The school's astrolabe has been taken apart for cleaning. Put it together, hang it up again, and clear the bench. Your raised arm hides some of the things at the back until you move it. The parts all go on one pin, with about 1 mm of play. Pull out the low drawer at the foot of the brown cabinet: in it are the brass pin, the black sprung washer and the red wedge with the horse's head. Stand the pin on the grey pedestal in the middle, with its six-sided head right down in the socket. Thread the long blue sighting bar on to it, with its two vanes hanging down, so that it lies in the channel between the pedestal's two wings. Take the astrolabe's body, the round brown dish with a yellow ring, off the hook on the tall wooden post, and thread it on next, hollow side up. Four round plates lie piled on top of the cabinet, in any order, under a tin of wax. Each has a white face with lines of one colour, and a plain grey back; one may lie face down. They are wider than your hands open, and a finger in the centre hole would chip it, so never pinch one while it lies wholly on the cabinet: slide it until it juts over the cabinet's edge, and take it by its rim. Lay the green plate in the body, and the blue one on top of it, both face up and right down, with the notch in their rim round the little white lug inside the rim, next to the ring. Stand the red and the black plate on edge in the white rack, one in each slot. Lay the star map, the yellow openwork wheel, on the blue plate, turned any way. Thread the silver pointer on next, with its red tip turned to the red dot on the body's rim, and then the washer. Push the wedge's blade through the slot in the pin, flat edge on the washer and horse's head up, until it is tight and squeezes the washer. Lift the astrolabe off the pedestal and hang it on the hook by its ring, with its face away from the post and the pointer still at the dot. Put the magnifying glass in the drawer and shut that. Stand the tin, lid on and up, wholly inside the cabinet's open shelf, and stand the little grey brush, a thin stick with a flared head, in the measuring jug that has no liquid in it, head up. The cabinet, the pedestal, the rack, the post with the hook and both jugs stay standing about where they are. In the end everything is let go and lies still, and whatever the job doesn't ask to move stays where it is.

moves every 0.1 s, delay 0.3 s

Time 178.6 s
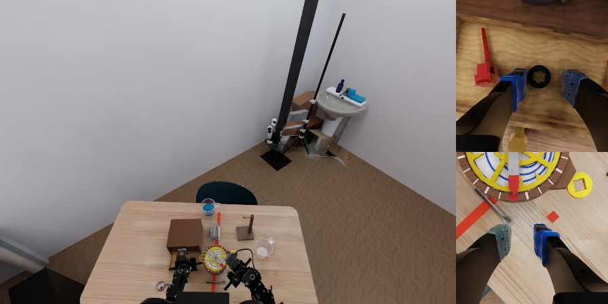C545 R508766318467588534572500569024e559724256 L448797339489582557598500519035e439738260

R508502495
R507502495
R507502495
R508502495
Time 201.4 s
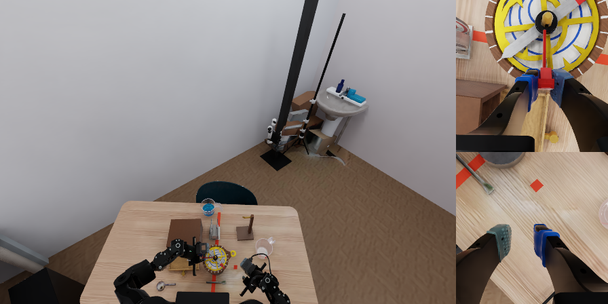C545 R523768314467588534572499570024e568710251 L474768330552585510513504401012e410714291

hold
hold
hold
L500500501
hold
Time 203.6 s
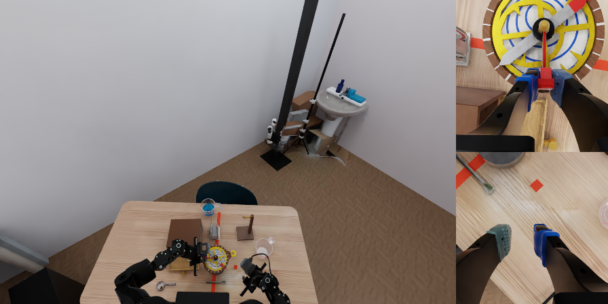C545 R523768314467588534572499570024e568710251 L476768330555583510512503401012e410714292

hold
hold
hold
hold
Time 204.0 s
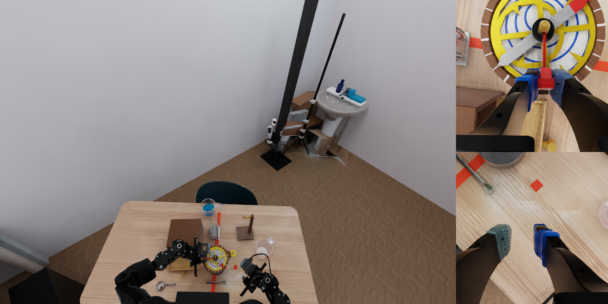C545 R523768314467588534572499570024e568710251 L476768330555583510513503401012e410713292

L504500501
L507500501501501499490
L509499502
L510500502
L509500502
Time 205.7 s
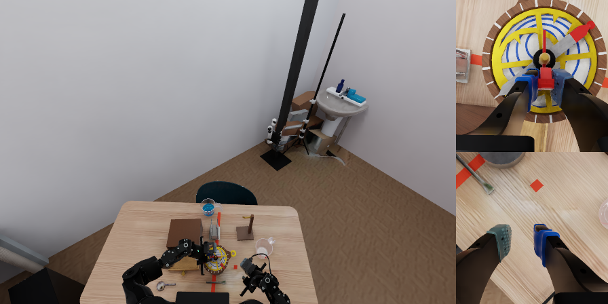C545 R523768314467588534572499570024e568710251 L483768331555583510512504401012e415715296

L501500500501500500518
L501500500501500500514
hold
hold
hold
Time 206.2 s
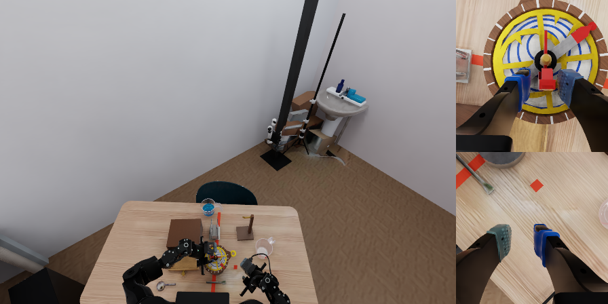C545 R523768314467588534572499570024e568710251 L484769332555583511513504401029e415715296

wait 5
L495489499
L491478498
L478480495500496499527
L466489493501492499527
L469497493501492500515
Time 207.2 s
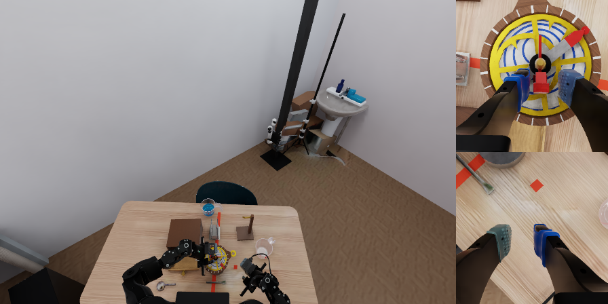C545 R523768314467588534572499570024e568710251 L484765329557582509511503401029e413714294

L470509489499492500500
L469514488500490498500
L465519484499489499500
L463520484499489500500
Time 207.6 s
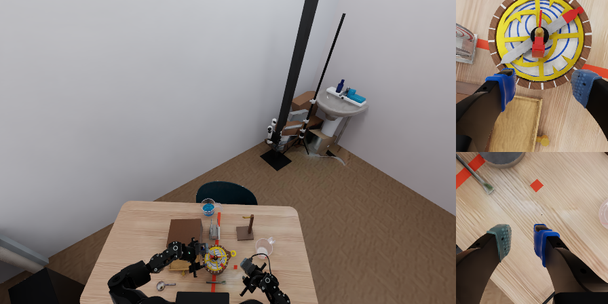C545 R523768314467588534572499570024e568710251 L474762328558580517521505402055e405709287

L464520483499489499500
L465519483499489499500
L464520482498489500500
L463521482498489500500
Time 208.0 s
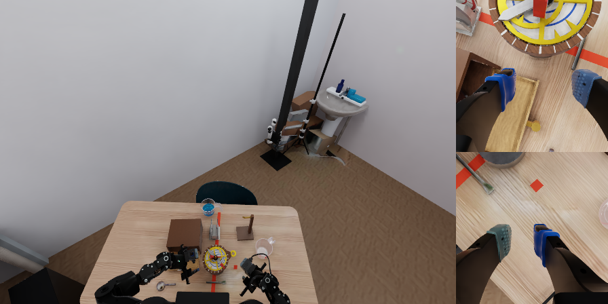C545 R523768314467588534572499570024e568710251 L463768323558577527535506407055e399706278

L464521482498489500500
L464521482498489500500
L464521482498489499500
L464521482498489499500
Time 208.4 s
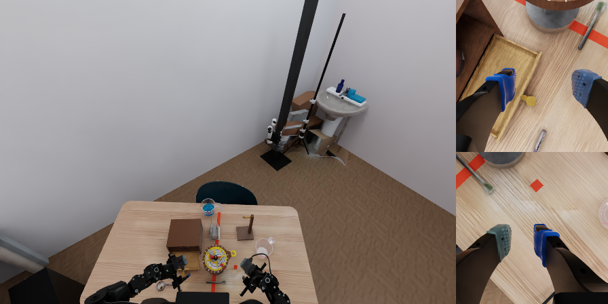C545 R523768314467588534572499570024e568710251 L453773319556575535547505412055e397702272

L464521482498489500500
L465520482498489499500
L466519483499490499500e501505489
L467519483499490499500e502507489
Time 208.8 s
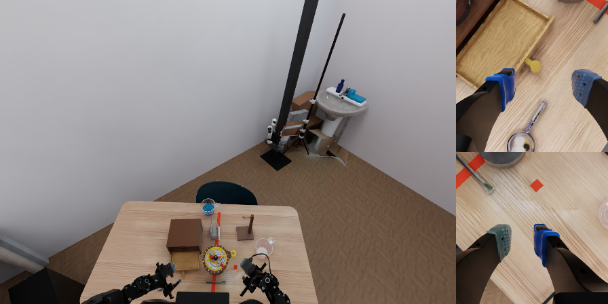C545 R523768314467588534572499570024e568710251 L439780314553573544561504421055e395700268

L471517483498490499500
L479516482497492498500
L483512488499494498500
L488509491498496499500
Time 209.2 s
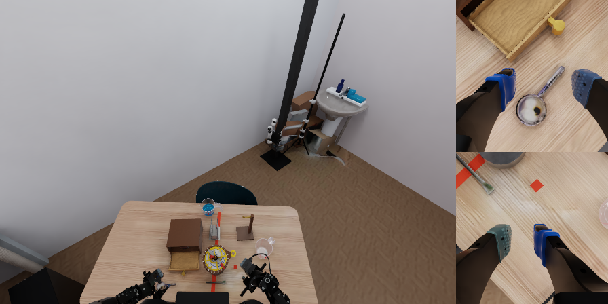C545 R523768314467588534572499570024e568710251 L427785310547571552570505429055e396701265

L490508493498496499500
L491506495499496499500
L492506494499497499500
L494505494499497499500
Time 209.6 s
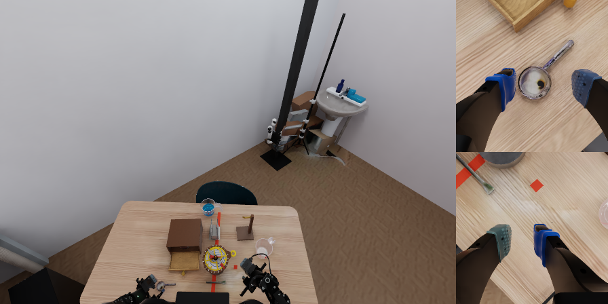C545 R523768314467588534572499570024e568710251 L420789306544571555576503435055e396703264

L493505495499497499500
L493505495
L493505495499497500500
L496504496
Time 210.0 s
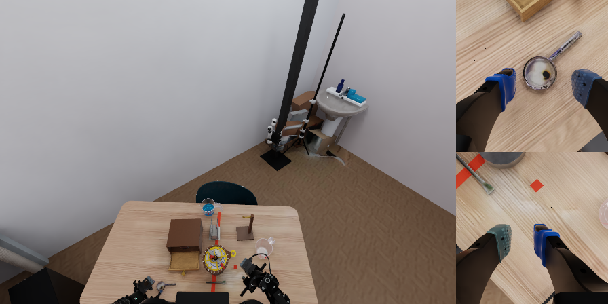C545 R523768314467588534572499570024e568710251 L418791305543571556578502438055e397704264

L499503497
L499501499
L499501499
hold
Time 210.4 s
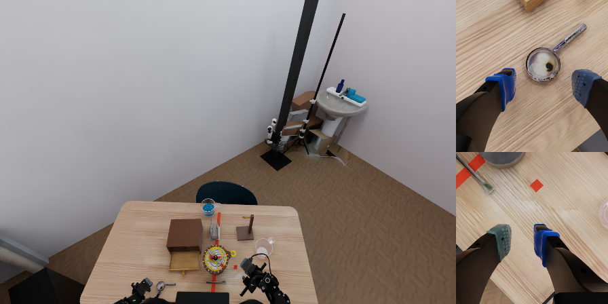C545 R523768314467588534572499570024e568710251 L416792304542571557580501440055e397705263

hold
hold
hold
L505504505
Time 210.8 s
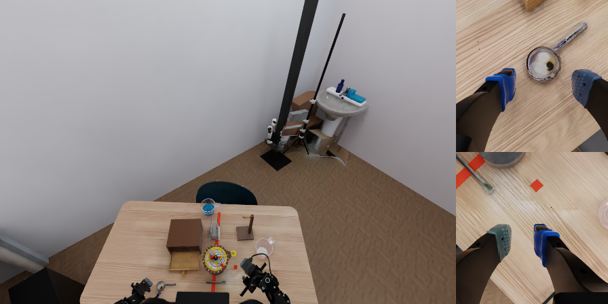C545 R523768314467588534572499570024e568710251 L416792304542571557580502440055e397705263

L509507510501498500500
L511507512
L508504511
L503504509
L501506507
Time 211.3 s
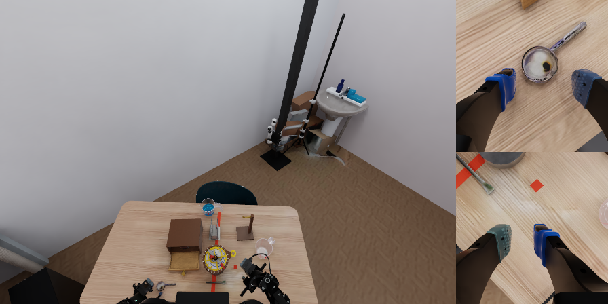C545 R523768314467588534572499570024e568710251 L419795305541571557581500441055e398707263

L502507506
L504506506
L504506505
L503506505
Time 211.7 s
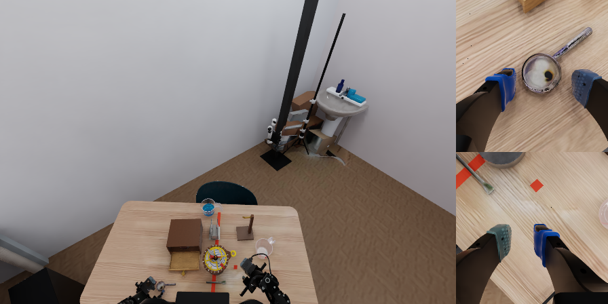C545 R523768314467588534572499570024e568710251 L419797307540571558581501442055e400710264

L502504504
L502501503
L501500502
L501500502500500500460
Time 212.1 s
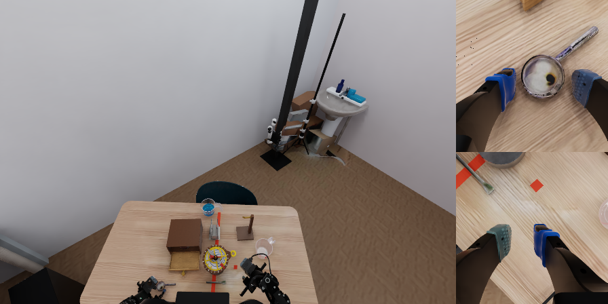C545 R523768314467588534572499570024e568710251 L420799308540571558581502442055e401713264

L501499502500500500460
L501499502500500500460
L500499502500500500460
L499499501500500500460
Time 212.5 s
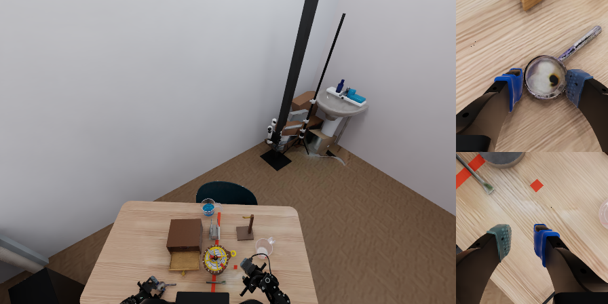C545 R523768314467588534572499570024e568710251 L420800308540571558581502442041e401713265

L500500501500500500460
hold
hold
hold
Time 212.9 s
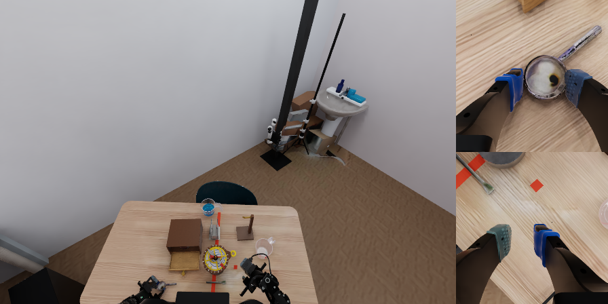C545 R523768314467588534572499570024e568710251 L420799308540571558581502442041e401712265

hold
R497500500500503504510 L500487500
R495501500499506507510 L500475500
R495502499498507510506 L504473512501499500490
R494503499499508511500 L508479520500498501490
R494503498499509510500 L515479528501497500490
R493503497498508511500 L519483533502497499490
R493503498498508511500 L521489534502497499490
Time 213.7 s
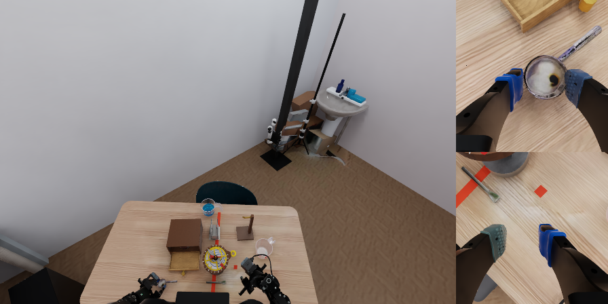C545 R521767314460584537576508564033e567711249 L423792311540572557582500443041e398707265

R495503499498508510500 L521492536503497499490
R496502499499506507500 L519493524503499498490
R496502499499506507500 L518498524502497499490
R494502499499507510500 L519505527500495501490
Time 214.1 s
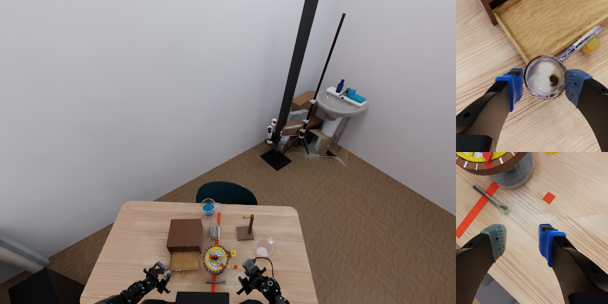C545 R519768314453579539580519557033e565713247 L428788321537572559584500446041e398707267

R494503499498508511500 L526504534501494499490
R492504499498510513500 L523509528502496499490
R491503499498511515500 L516514522502497500490
R490504498497512517500 L507520511
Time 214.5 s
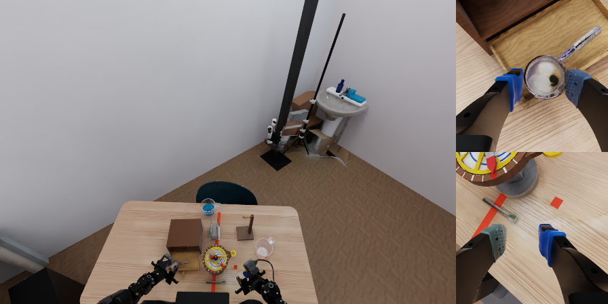C545 R516769314447573543582531548033e562715244 L437789332534572560587501450041e402713271

R490504498497512517500 L504522505
R489504497497512516500 L502515501
R489504497498512516500 L503505500
R488504497498512517500 L503500501500500499514
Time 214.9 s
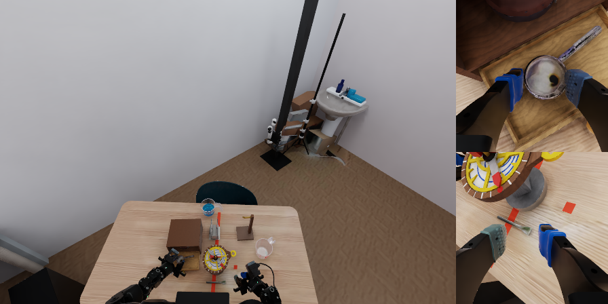C545 R513769314440562550580549535033e558718240 L440796338532571563588502453041e407719274

R489505497497512517500 L502500500500500499510
R489504498497512517500 L502500500500500500508
R489504499497512517500
R489504498497512517500
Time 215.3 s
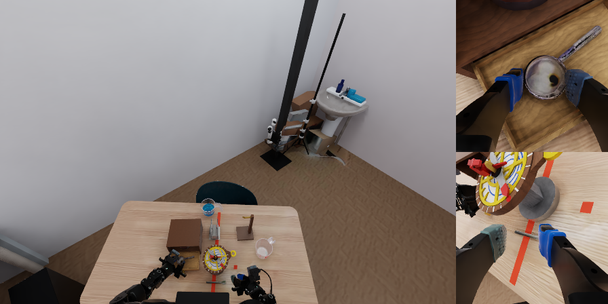C545 R509770314436549559571567522033e552722237 L440797338532571563588501453050e408721275

R489503498498512517500
R489503499498512517500
R489504499497512517500
R489504499497512516500
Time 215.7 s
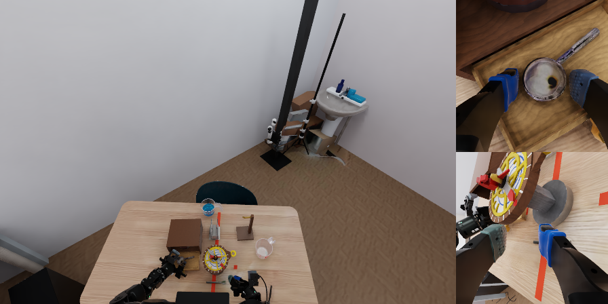C545 R506770314436538567559580511033e546725234 L440797338532571563588501453050e408721275

R489503499498513516500
R488502500498512517500
R489503500498511516500
R492501500499507510500
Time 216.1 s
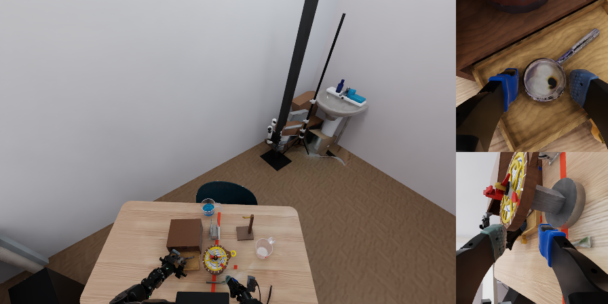C545 R502772313442526577539592499033e539727232 L440797338532571563588501453050e409721275

R493501500499507510500
R493501501499508511500
R493503500498508511500
R493501500499508511500
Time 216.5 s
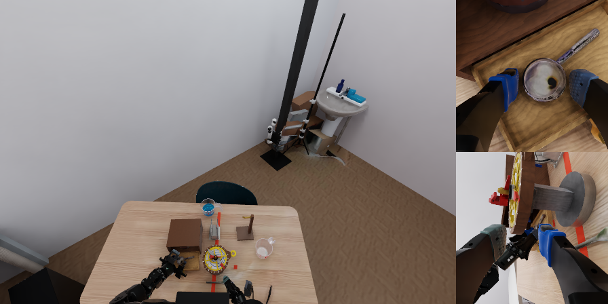C545 R499772313447517583522597493033e532729231 L440797338532571563588501453050e409721275

R493501500499508511500
R494501500499505507500
R497501501500502502500
hold
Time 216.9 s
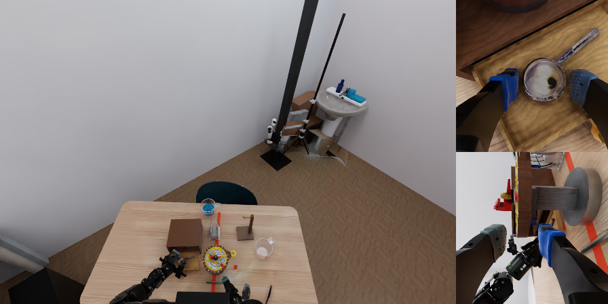C545 R497773313454512588507599490033e528730231 L440797338532571563588501453050e409721275

hold
hold
hold
L498488498
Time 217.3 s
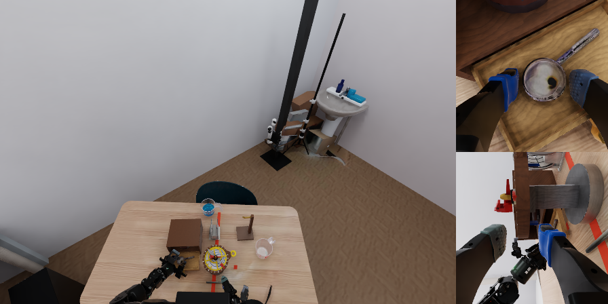C545 R496773313456512589505599489033e527730231 L440797338532571563588501453050e408721275

L497476495
L497474486503495499460
L493480478504488500460
L502494468503486498469
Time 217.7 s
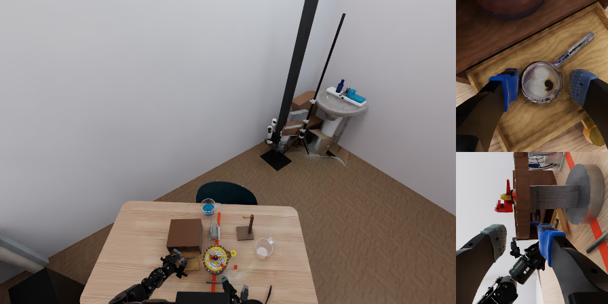C545 R496773313456511589505599490033e527730231 L443792337534570563588500452050e407719273

L506503466503484498488
L507508466503483498500
L511508467504484496500
L512509467504483496505
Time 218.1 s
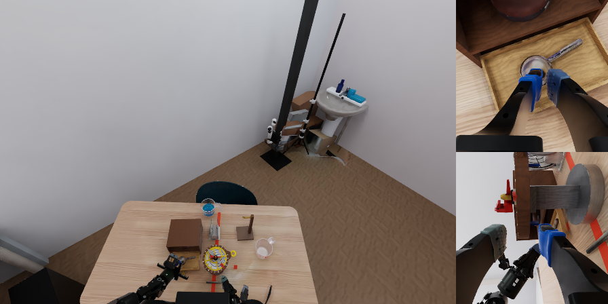C545 R496773313456511589505599490033e526730231 L440787330518565574596505472001e404717266

L511509468504482497505
L510518476502487497505
L507527484501492497505e528520480
L501522503500495499500e522516492
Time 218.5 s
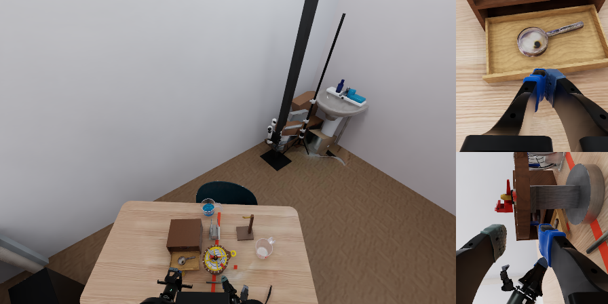C545 R496773313456511589505599490033e526730231 L443789321504558581600504492001e408721259

L500514515499497499500
L500505526
L498499534
L498496534
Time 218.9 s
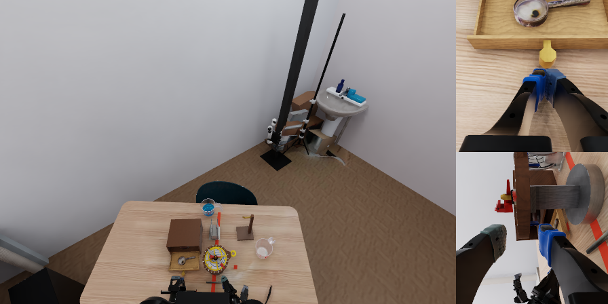C545 R496773313456511589505599490033e526730231 L446797317497558581600501503001e416728254

L499496531
L499496524e507505508
L499497520e507505505
L499498516
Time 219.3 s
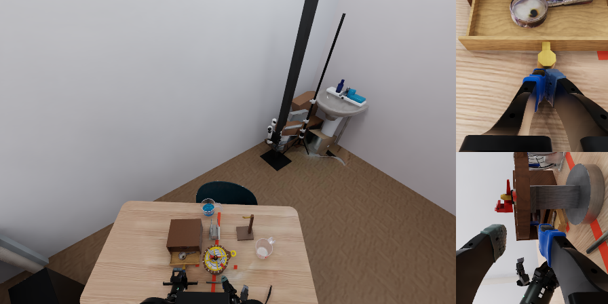C545 R496773313456511589505599490033e526730231 L445798328497559581600501503001e418730259

L499499513
L499497513
L499497511
L499497511
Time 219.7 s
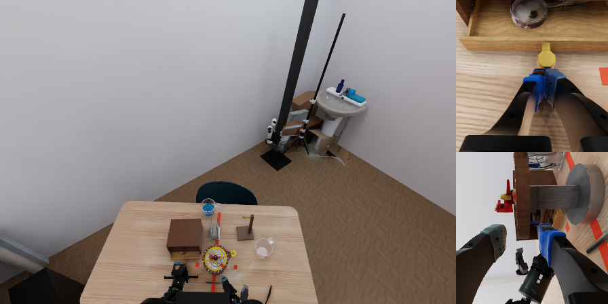C545 R496773313456511589505599490033e526730231 L445798333497558581600501503001e420731261

L499498511
L499498511
L499498508
L499498506
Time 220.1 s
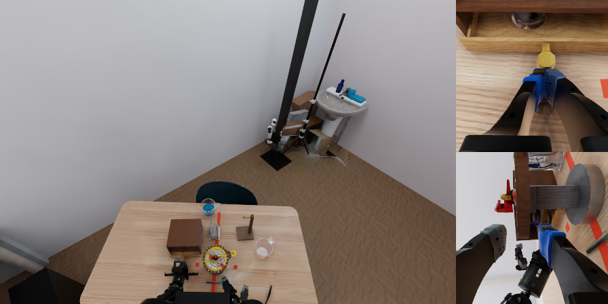C545 R496773313456511589505599490033e526730231 L445798336497558581600501503001e420732263

L499499504
L499499503
L499499502
L499499502
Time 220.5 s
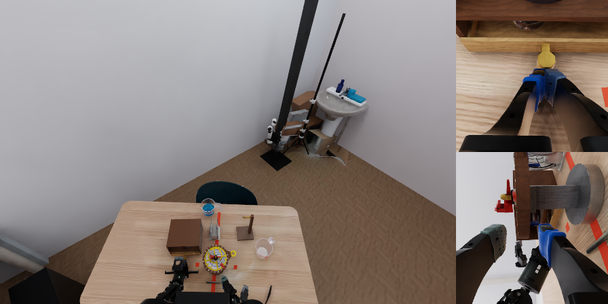C545 R496773313456511589505599490033e526730231 L445798338497558581600501503001e421732265

L499499502
hold
hold
hold
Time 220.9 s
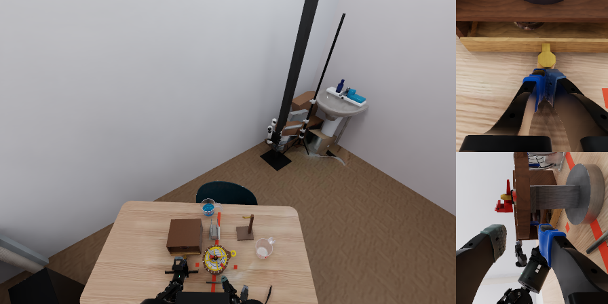C545 R496773313456511589505599490033e526730231 L445798338497558581600501503001e421732265

hold
R495501510 L501491488
R490502520 L502483475501500499500
R491500517 L503489477
R493499514 L496488477
R494502511 L496479481
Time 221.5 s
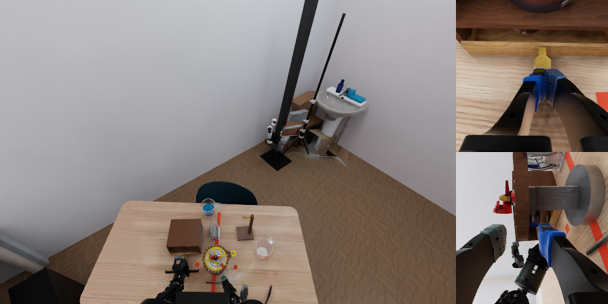C545 R495774316456512589505599489033e526732233 L448793337499555583600498503001e419731263

R494501512 L498476482e488487480
R495500510 L497483482e492490480
R497500506 L498491486
R498501503500499501467 L499494487
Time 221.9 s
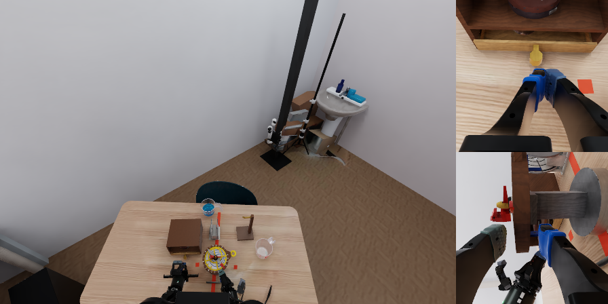C545 R493774321456511589504599490033e524734236 L447785331499555583600498502001e415727257

R498501501499499501467 L498492490
R499501500499500500480 L498491491
R499500500500500500485 L498494492e502497486
R499501499499500500485 L499495492e504498485
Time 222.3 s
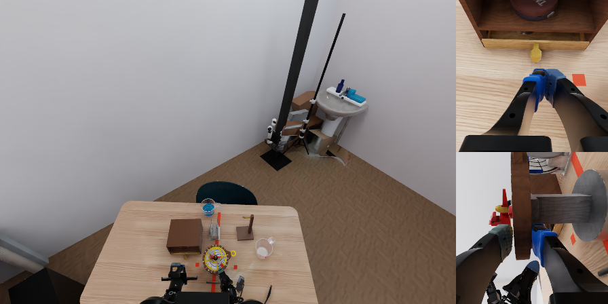C545 R492774323456511589504599490019e523735238 L447781327498556583600498503001e413725253

R499500500500500500485 L499496491
L502497490
L500496493
L499498494e504499490
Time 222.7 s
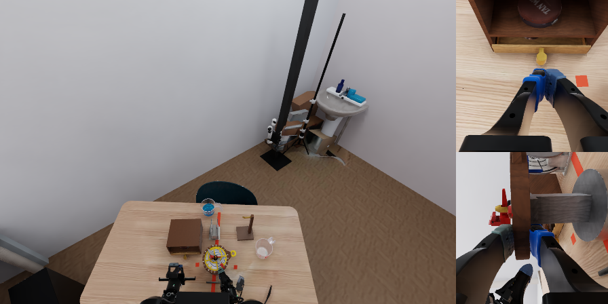C545 R492774323456510589504599490016e523735238 L445778326498555583600500503001e412723249

L499500496e505501491
L500502496
L503502496
L502501497
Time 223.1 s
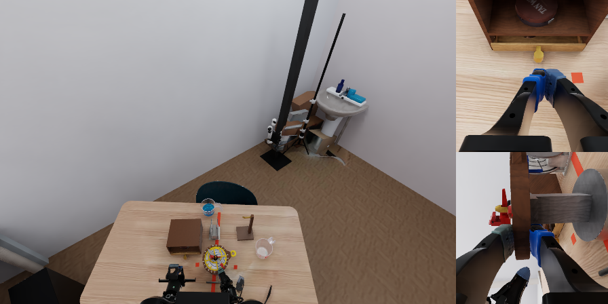C545 R492774323456510589504599490016e523735238 L445776325497555583600501503001e413722247

L502501497
L501501497
hold
hold
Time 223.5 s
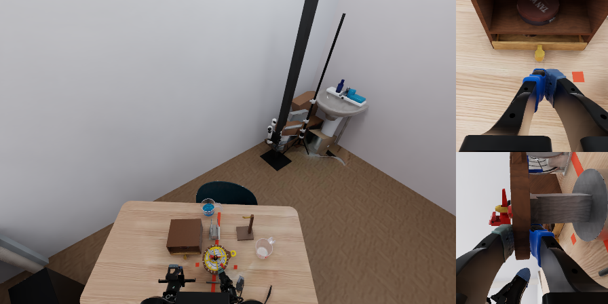C545 R492774323456510589504599490016e523735238 L445777324497556583600500503001e413723246

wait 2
R500495500
R500490500
R501481499
R501472499
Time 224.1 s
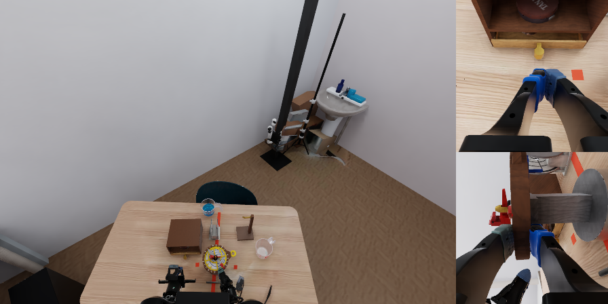C545 R492774323456511589504599490016e523735237 L446777324498557582600500503001e413723246

R508466510504500495490
R516465520507501489490
R520469527510503485490
R519475528511505483490
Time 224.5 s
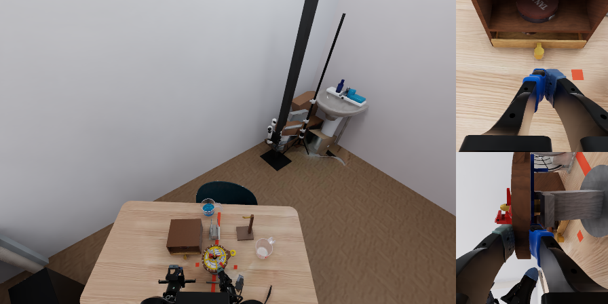C545 R491769323456515589506599486016e523733235 L446777324498557582600500503001e413723246

R515482526511504482490
R513483524511504483490
R513485522511504483490
R512488520510503482490e511506515
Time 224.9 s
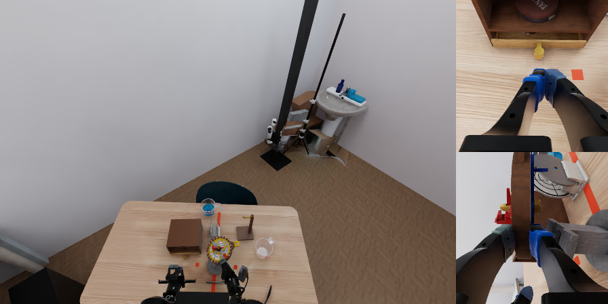C545 R497761332463518591531595494016e524734237 L446777324498557582600500503001e413723246

R512491519509503482490e514505516
R510492518509501481490
R509493518509501481490
R510494518509501482490
